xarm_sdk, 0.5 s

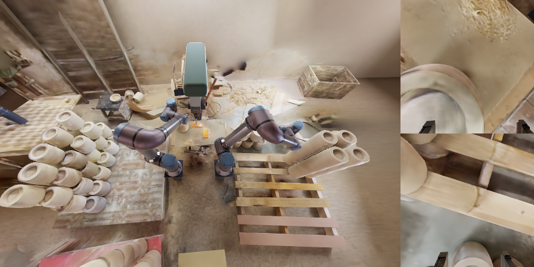R 243 -809 367, 0 1 -100, -25 97 1, 61. L 422 220 445, 0 0 -100, -71 71 0, 88. Camera -340 -8 1534, 51 -1 -86, -1 -100 0
right.set_servo_cartesian([242.7, -809.2, 366.6, 179.7, 0.2, -165.4])
right.set_gripper_position(588)
left.set_servo_cartesian([422.2, 220.0, 444.7, 179.8, 0.0, -134.9])
left.set_gripper_position(850)

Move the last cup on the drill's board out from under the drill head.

right.set_servo_cartesian([242.8, -809.2, 366.4, 179.7, 0.2, -165.4])
right.set_gripper_position(586)
left.set_servo_cartesian([421.7, 218.1, 440.8, 179.8, -0.1, -134.9])
